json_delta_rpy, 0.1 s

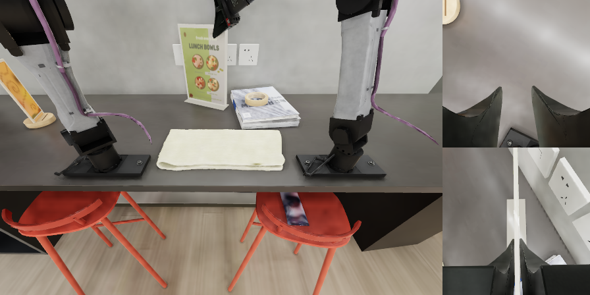R 395 29 281, 39 78 -49, 90 -45 0, 4. L 197 493 213, 54 30 -79, 49 -87 0, 33. Camera -328 2 343, 77 1 -64, 1 -100 0

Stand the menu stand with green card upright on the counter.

{"right": {"position": {"x": -6.3, "y": 9.1, "z": 7.2}, "rotation": {"roll": 0.4, "pitch": -0.4, "yaw": 0.0}, "grip": 0.00}}
